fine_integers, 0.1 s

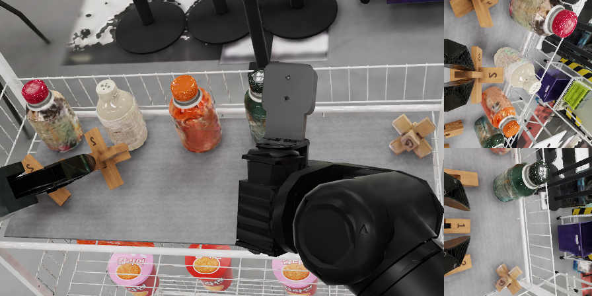R 573 -133 92, 65 -6 -76, -10 -100 -1, 36. L 570 179 99, 71 -38 -59, 1 -83 55, 8. Camera 151 -202 733, 56 24 -79, 14 -97 -19
57304,-13346,9182,29198,-1511,10814,3574,57048,17891,9944,23900,3157,9956,775

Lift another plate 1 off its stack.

57703,-13610,8098,29144,-1568,10591,3552,57168,18099,8458,23922,3353,9988,0
